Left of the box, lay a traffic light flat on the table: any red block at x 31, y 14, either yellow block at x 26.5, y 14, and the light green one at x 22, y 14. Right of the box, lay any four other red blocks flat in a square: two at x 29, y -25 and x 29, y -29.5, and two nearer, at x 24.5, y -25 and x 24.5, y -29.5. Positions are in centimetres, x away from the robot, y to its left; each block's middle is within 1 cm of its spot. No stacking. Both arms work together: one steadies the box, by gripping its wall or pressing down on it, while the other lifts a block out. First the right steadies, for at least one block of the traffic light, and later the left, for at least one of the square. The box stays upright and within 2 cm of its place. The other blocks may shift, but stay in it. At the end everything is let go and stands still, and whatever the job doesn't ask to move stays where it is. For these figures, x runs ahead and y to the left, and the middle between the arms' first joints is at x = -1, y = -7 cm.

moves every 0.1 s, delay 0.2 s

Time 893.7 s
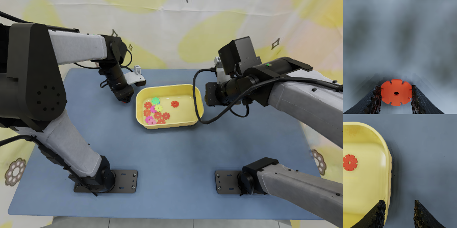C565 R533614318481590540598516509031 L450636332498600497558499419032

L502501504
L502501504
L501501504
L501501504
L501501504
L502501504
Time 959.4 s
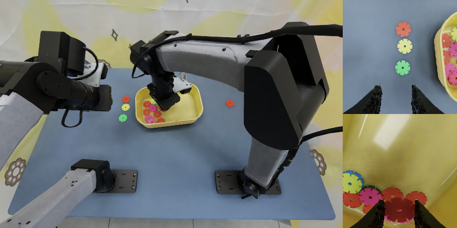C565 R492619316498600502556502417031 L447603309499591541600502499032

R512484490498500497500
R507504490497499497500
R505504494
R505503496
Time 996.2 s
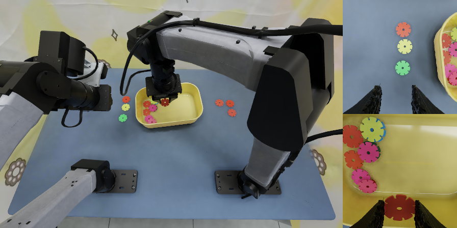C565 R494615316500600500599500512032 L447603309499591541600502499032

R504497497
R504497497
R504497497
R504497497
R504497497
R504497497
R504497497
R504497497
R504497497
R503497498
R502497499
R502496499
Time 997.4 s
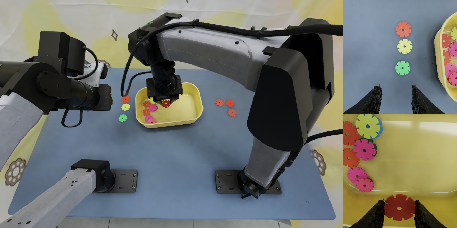C565 R495615315501600499599499512032 L447603309499591541600502499032

R502496499
R502496499
R501496500
R501496500
R501496500
R501496500
R501496500
R501496500
R513490503503498503500
R526485505504495504500
R545486506505489504500
R556490511505485504500
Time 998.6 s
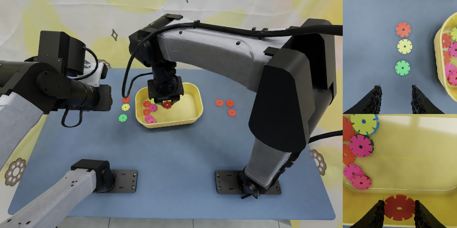C565 R499615313502600498599498514032 L447603309499591541600502499032

R565499511505479503500
R566504513505474503500
R567505514505470503500
R567503515506468503500
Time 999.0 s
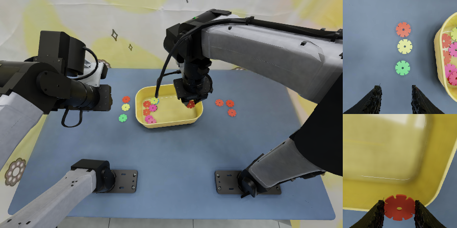C565 R522614313502600497597499525032 L447603309499591541600502499032

R563508515507468503500
R560514515507469502500
R535531513505474504500
R512546513503478505500
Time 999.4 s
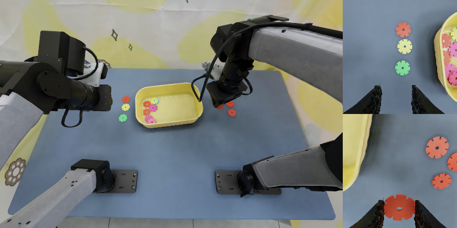C565 R546617313500600497589501545032 L447603309499591541600502499032

R492547514504485505500
R485544517505491505500
R487533519506495503500
R491524520507497501500
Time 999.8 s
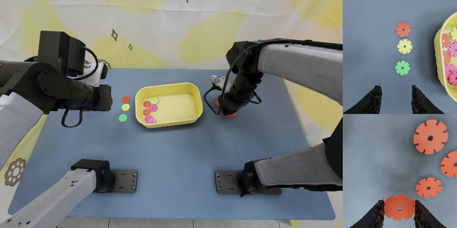C565 R551630311501600494582503557032 L447603309499591541600502499032

R493516518506498501500
R494511515505499501500
R494508512504499501500
R495507510503499501500
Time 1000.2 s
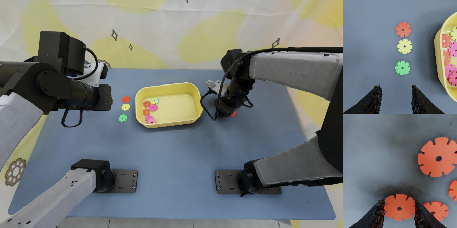C565 R549634313500600498581501559032 L447603309499591541600502499032

R495507509
R496507508
R495506508
R495506508
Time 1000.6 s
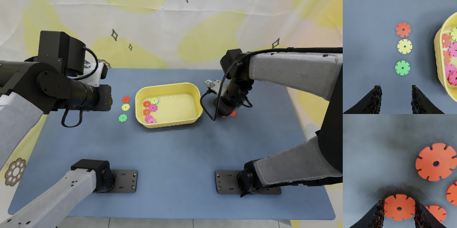C565 R549635314501600499581500559032 L447603309499591541600502499032

R495506508
R496506508
R496506508
R496505507
R496505506
R496504506
R496504505
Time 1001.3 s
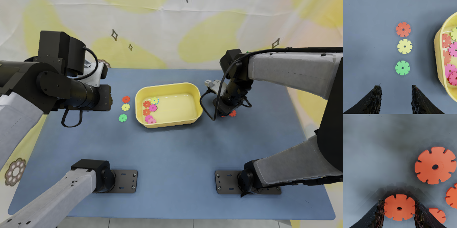C565 R549635315500600499580500559032 L447603309499591541600502499032

R497504505
R497504505
R497505505
R497505505
R497504505
R497504505
R497505505
R497504505
R493507509501499503500
R489509514502499505500
R489508514502499505500
R490505514503499504500
R490504512503499504514
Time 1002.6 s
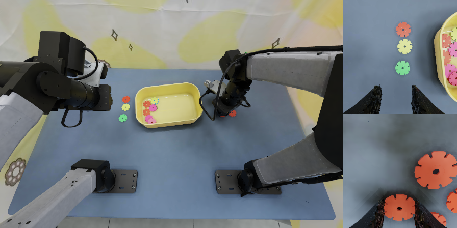C565 R549636315501600499580500559032 L447603309499591541600502499032

R490504511503499504509
R491504511503500504500
R493504511502500504500
R498496507502501502500
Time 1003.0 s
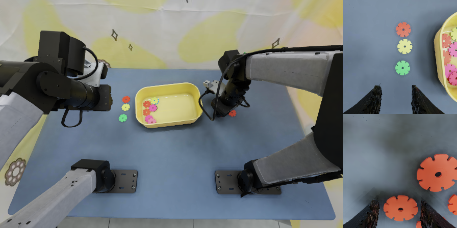C565 R548636315500600499580500560042 L447603309499591541600502499032

R502488503502501501500
R504478504
R505467505502499501500
R504449504505499504500
R504435504507499507500
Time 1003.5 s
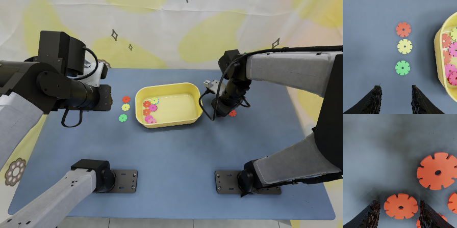C565 R549634315500600499580500560041 L447603309499591541600502499032

R503432496510499510500
R500435490511499512500
R496447485509498512500
R493455486507498511500
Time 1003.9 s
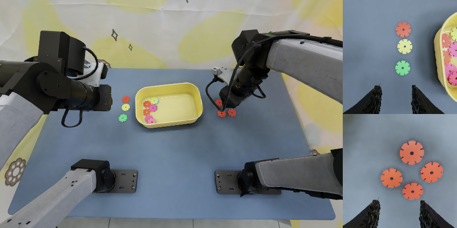C565 R552616316497599510580497559041 L447603309499591541600502499032

R492464491505498510500
R492470495505498509500
R494482499503499506500
R495490503502500504500
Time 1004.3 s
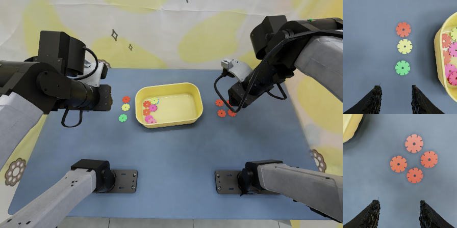C565 R552607311491599515580498560041 L447603309499591541600502499032

R495492505502500504500
R495492506503500504500
R495492506503500504500
R495492506503500504500
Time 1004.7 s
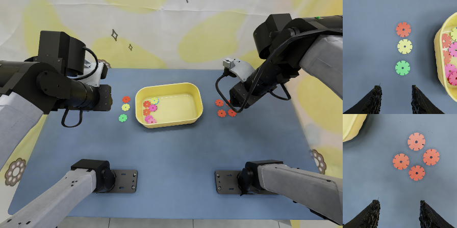C565 R551606311491599514580499560041 L447603309499591541600502499032

R495492506503500504500
R495492506503500504500
R495492506503500504500
R496493506503500503500
R498495504
R499496503
R499496503
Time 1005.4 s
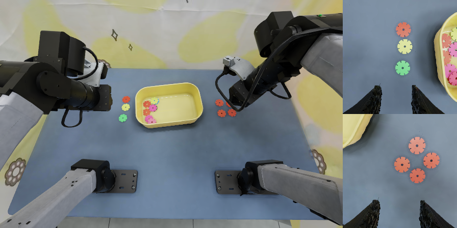C565 R550605311488598515580500560041 L447603309499591541600502499032

R499496503
R500496503
R500496503
R500497503
R500497503
R499497502
R499497502
R500498502
R500497502
R500497502
R500497502
R500497502
R500498502
R500498502
R499498502
R499498502
R499498502
R500499501
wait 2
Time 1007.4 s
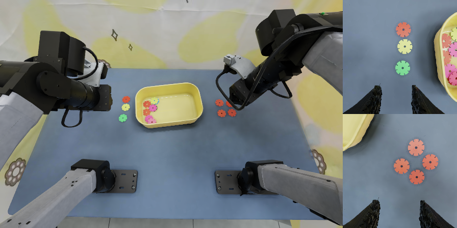C565 R550604312488598516580500560041 L447603309499591541600502499032

hold
hold
hold
hold
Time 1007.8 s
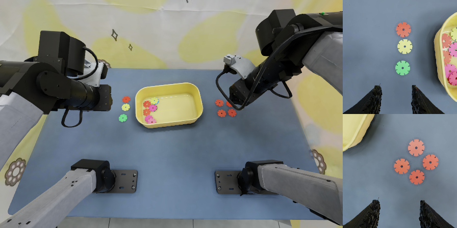C565 R550604312487598516580500560041 L447603309499591541600502499032

hold
hold
hold
hold
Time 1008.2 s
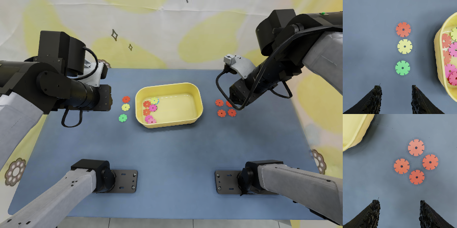C565 R550604312487598516580500560041 L447603309499591541600502499032

hold
hold
hold
hold
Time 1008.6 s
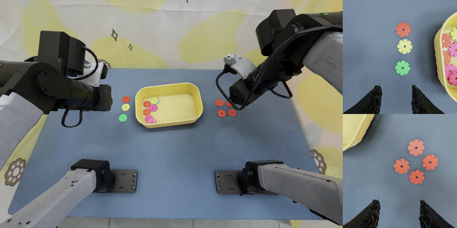C565 R550604312487598516580500560041 L447603309499591541600502499032

done
